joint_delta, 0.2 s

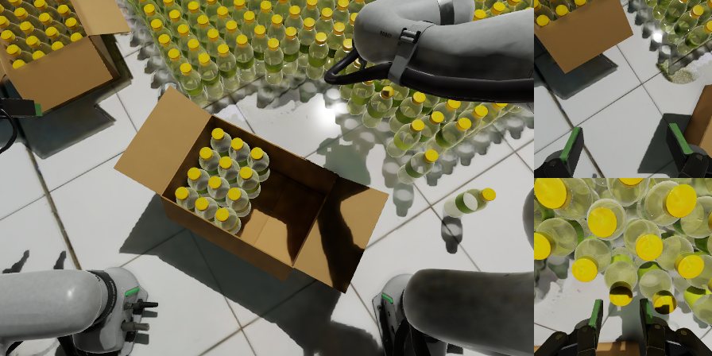R joints -15 7 28 -122 -4 128 45, 546 -274 199, 0 0 -100, -47 -88 0, 45. L joints 6 -62 7 -161 1 125 10, 343 445 370, 44 -2 -90, 3 -100 4, 90. Camera 57 -47 925, 28 3 -96, 2 -100 -3

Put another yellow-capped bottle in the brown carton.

R499507500507502492481501
